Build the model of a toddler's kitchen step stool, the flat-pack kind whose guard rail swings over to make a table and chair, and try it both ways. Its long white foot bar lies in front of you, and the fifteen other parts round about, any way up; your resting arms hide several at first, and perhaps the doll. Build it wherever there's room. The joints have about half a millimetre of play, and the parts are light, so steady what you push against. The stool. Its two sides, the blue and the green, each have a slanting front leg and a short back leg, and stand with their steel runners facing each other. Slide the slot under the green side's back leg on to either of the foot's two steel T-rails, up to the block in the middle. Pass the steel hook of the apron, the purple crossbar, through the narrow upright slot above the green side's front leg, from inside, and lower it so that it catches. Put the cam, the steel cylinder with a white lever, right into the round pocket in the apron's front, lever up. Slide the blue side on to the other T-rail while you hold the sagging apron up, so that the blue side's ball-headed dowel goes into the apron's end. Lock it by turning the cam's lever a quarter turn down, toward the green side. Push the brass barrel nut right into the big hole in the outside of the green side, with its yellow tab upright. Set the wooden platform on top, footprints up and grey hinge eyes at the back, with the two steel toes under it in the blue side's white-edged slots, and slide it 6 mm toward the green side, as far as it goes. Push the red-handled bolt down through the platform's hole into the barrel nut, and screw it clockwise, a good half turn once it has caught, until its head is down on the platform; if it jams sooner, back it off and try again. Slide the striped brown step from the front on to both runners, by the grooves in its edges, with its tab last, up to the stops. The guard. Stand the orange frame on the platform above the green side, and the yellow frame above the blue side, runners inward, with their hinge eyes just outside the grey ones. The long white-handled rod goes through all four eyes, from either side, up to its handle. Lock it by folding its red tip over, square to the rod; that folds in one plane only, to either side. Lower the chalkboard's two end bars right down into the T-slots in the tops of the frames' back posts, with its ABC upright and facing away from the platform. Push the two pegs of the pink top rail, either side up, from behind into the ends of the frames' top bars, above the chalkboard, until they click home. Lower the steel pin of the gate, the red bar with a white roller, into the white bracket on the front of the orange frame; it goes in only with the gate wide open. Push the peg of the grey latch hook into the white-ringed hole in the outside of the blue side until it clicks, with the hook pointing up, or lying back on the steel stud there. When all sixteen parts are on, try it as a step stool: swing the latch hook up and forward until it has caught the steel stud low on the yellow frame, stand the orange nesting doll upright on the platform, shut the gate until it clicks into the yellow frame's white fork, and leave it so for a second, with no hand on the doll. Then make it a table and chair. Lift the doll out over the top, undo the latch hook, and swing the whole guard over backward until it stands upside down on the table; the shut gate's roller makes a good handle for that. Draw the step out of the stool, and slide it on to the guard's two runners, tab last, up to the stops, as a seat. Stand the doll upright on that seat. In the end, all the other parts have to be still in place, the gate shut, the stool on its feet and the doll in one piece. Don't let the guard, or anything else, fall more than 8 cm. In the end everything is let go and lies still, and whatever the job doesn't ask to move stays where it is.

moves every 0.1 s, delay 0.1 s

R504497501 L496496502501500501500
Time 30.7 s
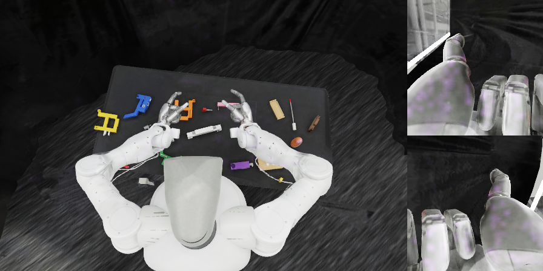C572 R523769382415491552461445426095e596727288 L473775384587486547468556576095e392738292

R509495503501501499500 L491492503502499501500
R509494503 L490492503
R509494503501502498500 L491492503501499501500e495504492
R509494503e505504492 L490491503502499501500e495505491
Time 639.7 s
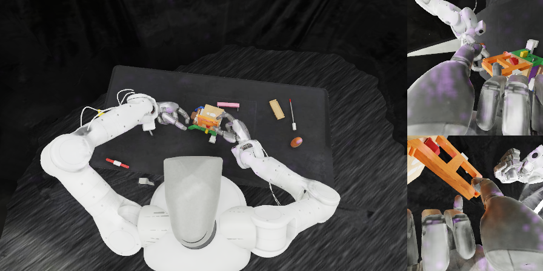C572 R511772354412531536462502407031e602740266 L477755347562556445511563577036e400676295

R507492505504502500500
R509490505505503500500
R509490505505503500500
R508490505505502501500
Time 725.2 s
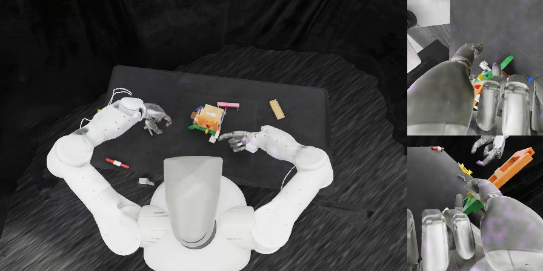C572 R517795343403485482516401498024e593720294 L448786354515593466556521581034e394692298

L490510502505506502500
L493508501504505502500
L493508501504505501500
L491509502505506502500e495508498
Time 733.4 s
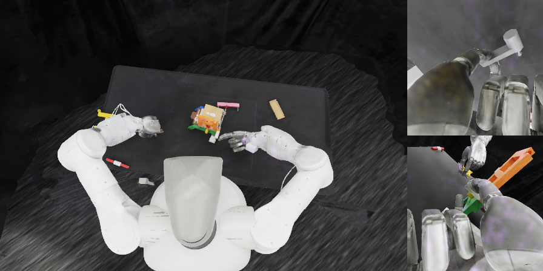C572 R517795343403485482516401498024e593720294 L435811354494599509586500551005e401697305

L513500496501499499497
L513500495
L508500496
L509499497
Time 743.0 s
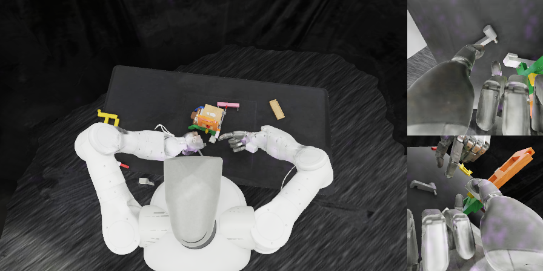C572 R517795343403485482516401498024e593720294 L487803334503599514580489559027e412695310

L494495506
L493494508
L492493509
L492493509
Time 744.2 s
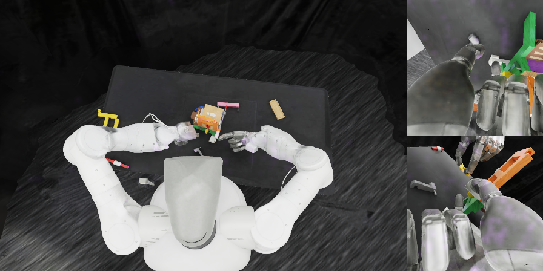C572 R517795343403485482516401498024e593720294 L480796343503599515580489559027e407690306

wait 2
R506500498498501500500
R511500496496503500500
R513501494494504500500
R513501494493504500500
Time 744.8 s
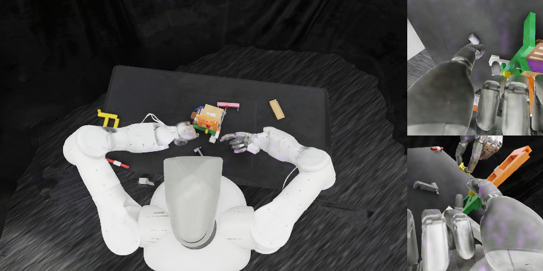C572 R520795342402484486516401502024e594719293 L480796343503599514580489559027e407690306

R513500495493504500500
R513500495493505500500
R508500497496503500500
R508501496495504500500
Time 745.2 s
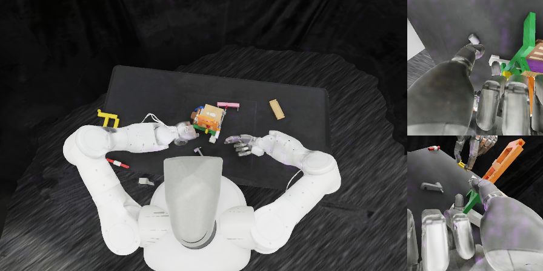C572 R525796339402483493517402510024e598718289 L480796343503599514580489559027e407690306

R511501494492506501500
R513502493490506501500e505493496
R507501496494504500500e501493501
R506500496493505500500
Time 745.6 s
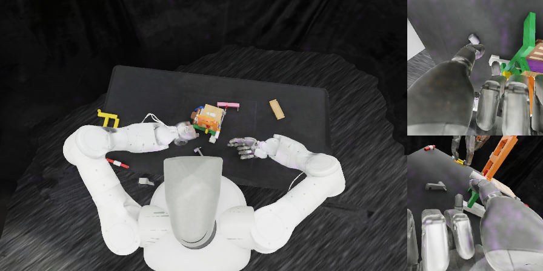C572 R529796337402481503519404520024e600717287 L480796343503599514580489559027e407690306

R510502494489507501500
R509502494491506501500
R507502493490507500500
R509502492486509501500e505492495
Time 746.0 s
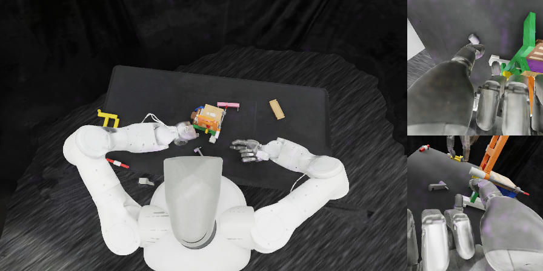C572 R532797335403481514523407530024e602715285 L480796343503599514580489559027e407690306

R509503492485510501500e504491497
R506503492485510501500
R504503492485510501500
R503503492485510501500
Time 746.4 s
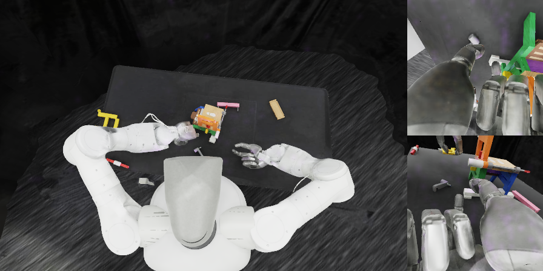C572 R535798331407484533530417546024e604712282 L480796343503599514580489559027e407690306

R502503493485510501500
R500503493485510501500
R498503493485509501500e501494500
R497504494485509501500e499494502
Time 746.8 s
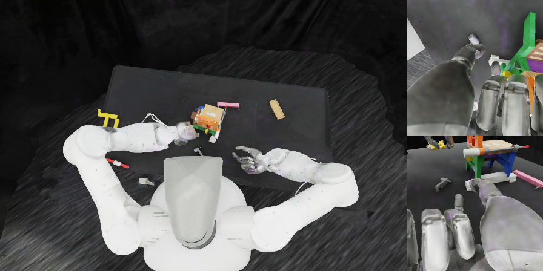C572 R535799328413491549540429558024e606711279 L480796343503599514580489559027e407690306

R494504494485510501500
R492504494485510501500
R491504495485510500500
R490504495485510501500
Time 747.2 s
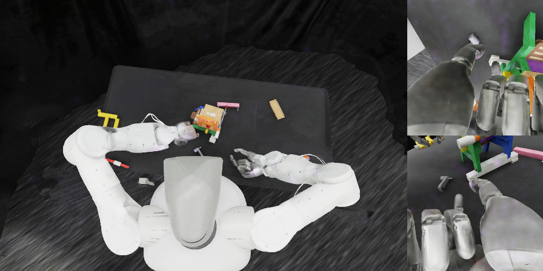C572 R532801325422503562551445566024e606710279 L480796343503599514580489559027e407690306

R489503496486509501500
R487504496487509501500
R491503498492506500500
R491503497492505500500
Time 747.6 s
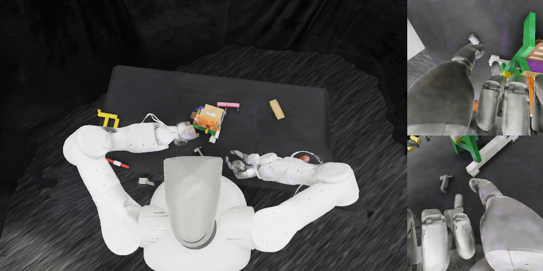C572 R528803324431514571561459568024e606711280 L480796343503599514580489559027e407690306

R488503498490507501500
R488503497490506501500
R489503498491505500500
R487503498491506500500
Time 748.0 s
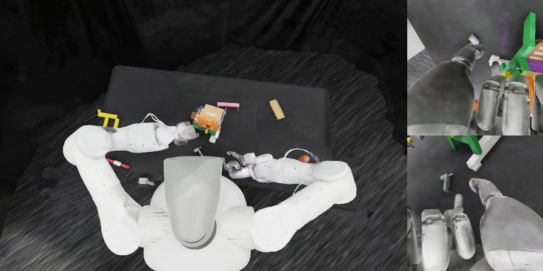C572 R523804323437524574567469567024e604712281 L480796343503599514580489559027e407690306

R486503498490506501500
R491502498494504501500e500506500
R491502499495504500500e500507499
R489503499493505500500
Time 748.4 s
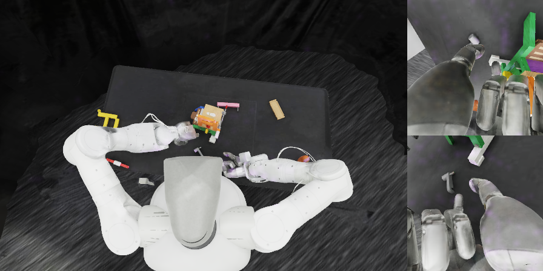C572 R518805323442532575573478565024e603714283 L480796343503599514580489559027e407690306

R486503498492505501500
R488503498493504501500
R488502499493504500500
R487502500493504500500
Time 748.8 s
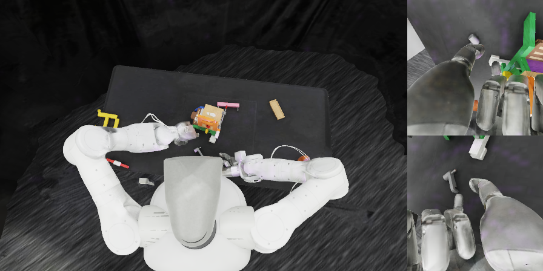C572 R513807323448539576578485561024e601716285 L480796343503599514580489559027e407690306

R486502499494504501500
R487503499494504500500
R489502499495503500500
R490501500496502501500e498510499
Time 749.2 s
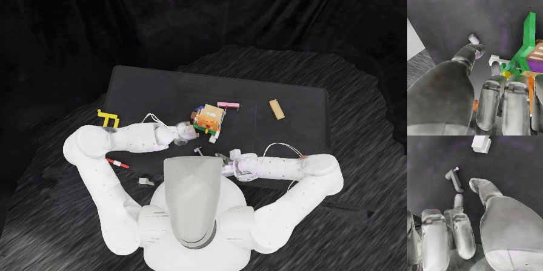C572 R508808323452546575581491558024e599718288 L480796343503599514580489559027e407690306

R490502500496503500500e499511497
R492502500497503500500
R492501500498502500500
R493501501497501500500
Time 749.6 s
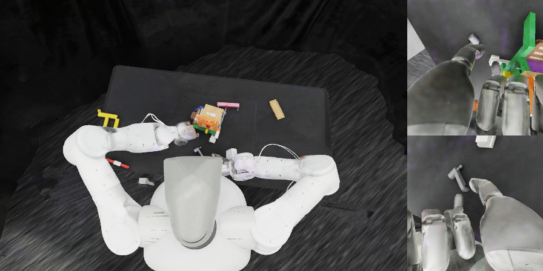C572 R504808323454549574583495555024e598721288 L480796343503599514580489559027e407690306

R494501501497501500500
R495501500e502511494
R495501500499501500500e503513492
R496501500498502500500
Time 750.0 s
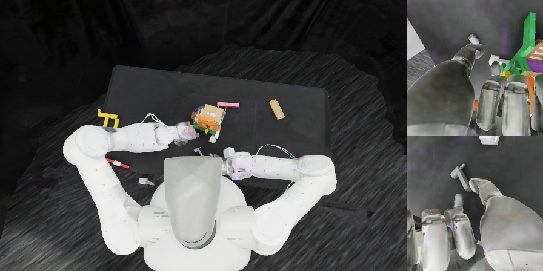C572 R501808323455552573584496554024e597724288 L480796343503599514580489559027e407690306

R496501500
R496501500499501500500
R497501500498501500500e501508495
Re503509492
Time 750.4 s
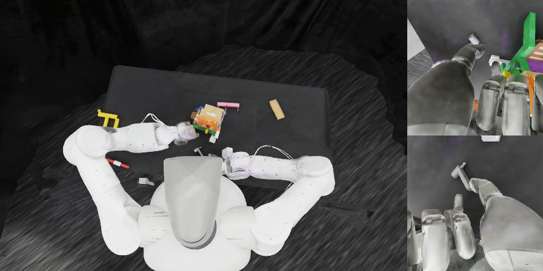C572 R500809323456553573585498553024e596726288 L480796343503599514580489559027e407690306

R499501500
R497500501499501500500
R496500501
R497501500e501509494
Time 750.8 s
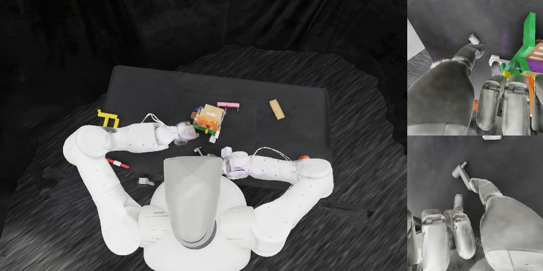C572 R499809323457554572586499552024e597728286 L480796343503599514580489559027e407690306

R497501500499501500500e502511492
R497501500
R497500500
R497500500499501500500
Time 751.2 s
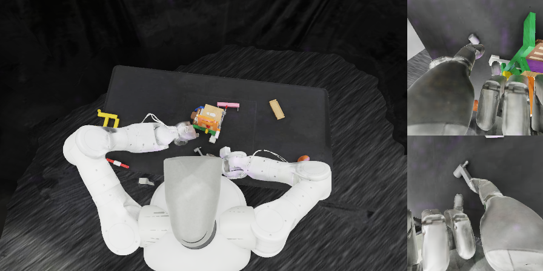C572 R497809323458555572586499551024e597731285 L480796343503599514580489559027e407690306

hold
Re501505495
Re502505495
hold
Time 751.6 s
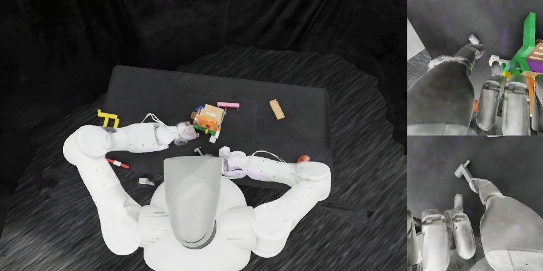C572 R497809323458556572586500550024e596732285 L480796343503599514580489559027e407690306

hold
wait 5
R500504502500499501500
R500507503500498501500
R498509504
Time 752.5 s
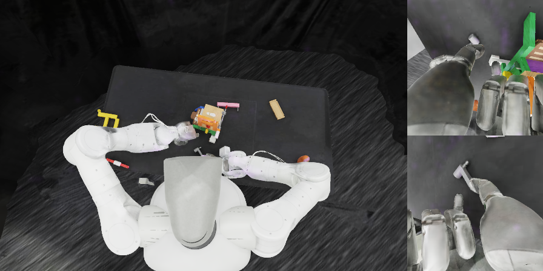C572 R497810324457555572586500551024e596733284 L480796343503599514580489559027e407690306

R496511506
R495511506e494515497
R496506503e497514493
R497507503
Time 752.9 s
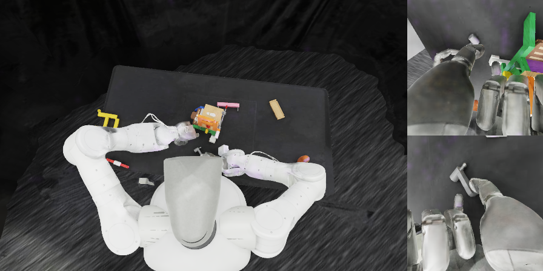C572 R496814326457555571586501552024e594737285 L480796343503599514580489559027e407690306

R496509505
R497505503
R498503501
R498504502e498510494
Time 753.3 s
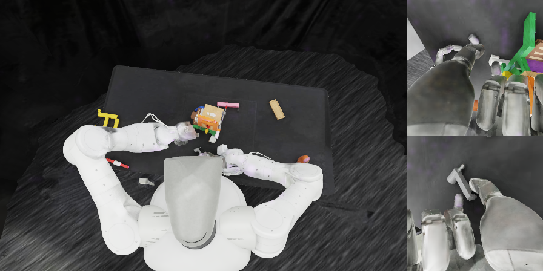C572 R495817328457555571586500552024e592739284 L480796343503599514580489559027e407690306

R498503501500500500494e499511492
R499503500499500500494
R499503500500500500491
R498502500500500500494
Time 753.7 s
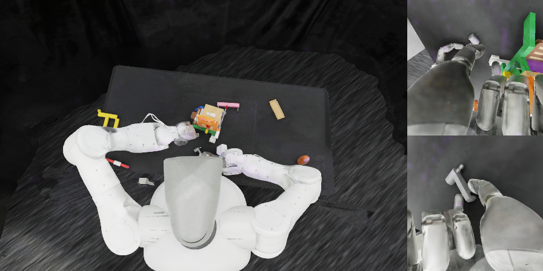C572 R494819328457555571586500552019e592742282 L480796343503599514580489559027e407690306

R499502500500500501495
Re500507493
R499501499500500500489e500506493
R500500499500500500491
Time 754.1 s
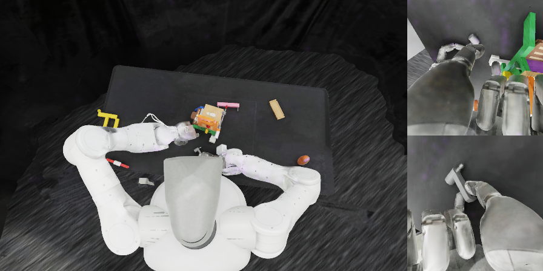C572 R494819328456555571585501552008e591744281 L480796343503599514580489559027e407690306

hold
hold
hold
R499496500
R499492500
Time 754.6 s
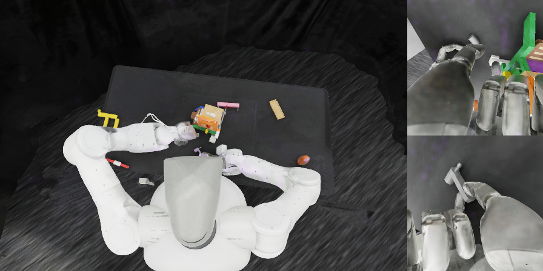C572 R494819328456555571585501552006e592744281 L480796343503599514580489559027e407690306

R501488501
R501486501
R501486502e505500494
R500491501e503504493
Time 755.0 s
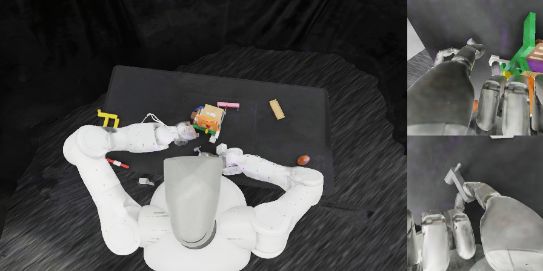C572 R494814328456555571585501552006e593742281 L480796343503599514580489559027e407690306

R500494499
R501492500
R501495501
R500498501
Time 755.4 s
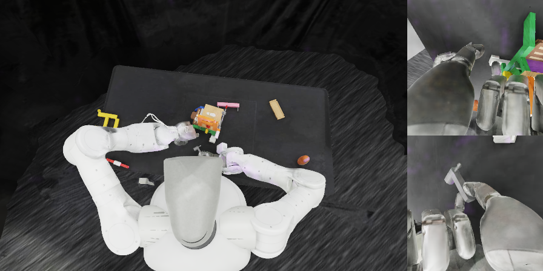C572 R494811328456555571585501552006e594742279 L480796343503599514580489559027e406690306

hold
hold
L497497502499499498500
L495494505499497495500
L493492507499496494500
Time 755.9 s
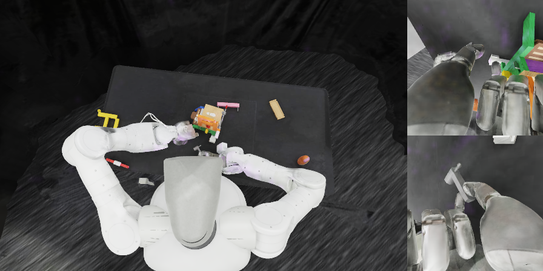C572 R494810328456555571585501552006e594742279 L479795344505599514579488560027e405690306

L492492507498496493500
L492491508498496493500
L492491508498496493500
L495494505499498496500
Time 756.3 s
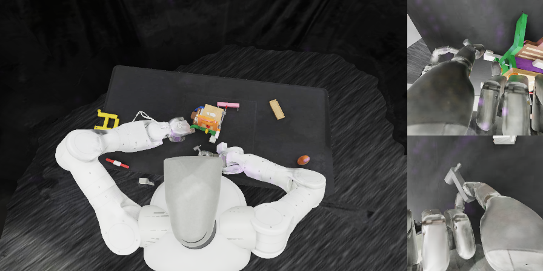C572 R494810328456555571585501552006e594742279 L476791347514598511574482565027e400691303

L495495504499497496500
L494492506499496494500
L492491508498496493500
L492491508498496493500
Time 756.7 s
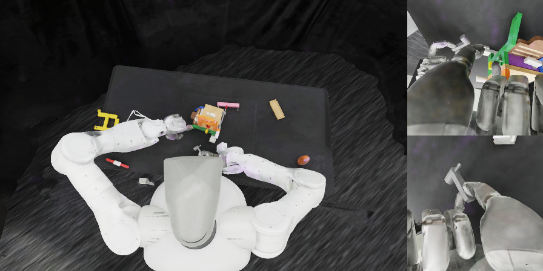C572 R494810328456555571585501552006e594742279 L473788350521597510569478569027e396692300

L494493506499497494500
L494493506499497494500
L493492507498496493500
L492491507498496493500
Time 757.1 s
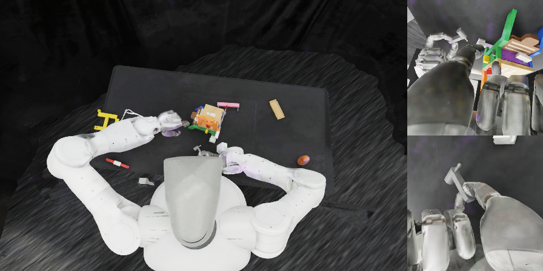C572 R494810328456555571585501552006e594742279 L470785353530595509563473573027e392694298

L492491507498496493500
L494494506499497495500
L494494506499497495500
L493492507498496493500
